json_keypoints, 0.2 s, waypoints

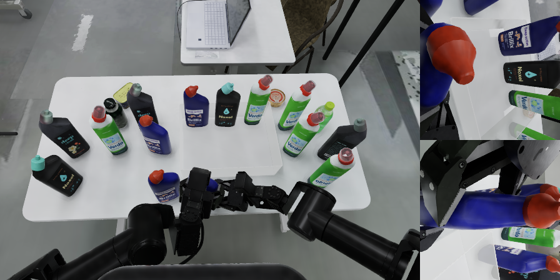R 380 -31 64, 22 87 -43, 97 -25 0, 43. L 390 -12 115, 73 -19 -66, -25 -97 1, 87. Camera 146 -7 851, 47 -3 -88, -2 -100 2
{"right": {"points": [352.8, -135.6, 115.4, 349.4, -22.9, 63.9, 410.0, -38.5, 63.7]}, "left": {"points": [303.0, 11.1, 194.7, 376.9, -63.8, 115.9, 403.3, 40.2, 114.8]}}

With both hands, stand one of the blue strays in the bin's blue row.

{"right": {"points": [353.5, -135.8, 139.7, 371.3, -28.2, 88.8, 390.7, -33.2, 88.9]}, "left": {"points": [303.1, 11.3, 218.2, 382.4, -43.6, 139.5, 398.5, 20.4, 138.9]}}
